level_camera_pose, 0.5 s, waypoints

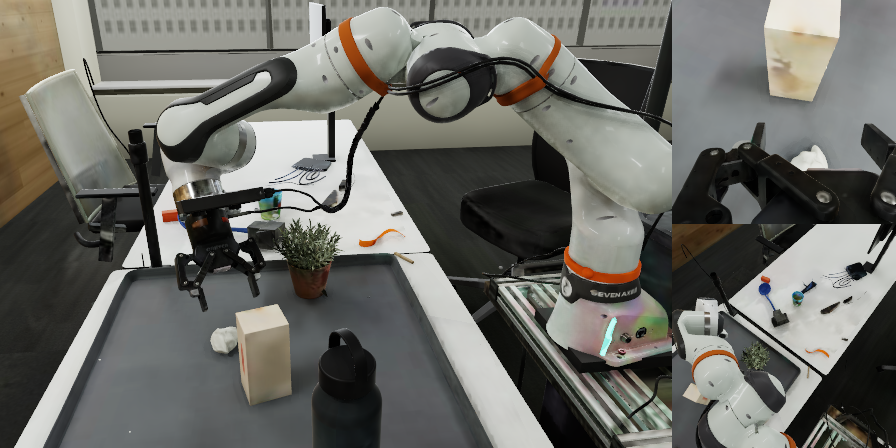R -178 488 775, 34 74 -58, -86 -1 -51, 88. Camera 593, 0 40 92, 100 0 0
R456622444534574442414499449088

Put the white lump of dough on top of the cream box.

R449628450510599486420500440088
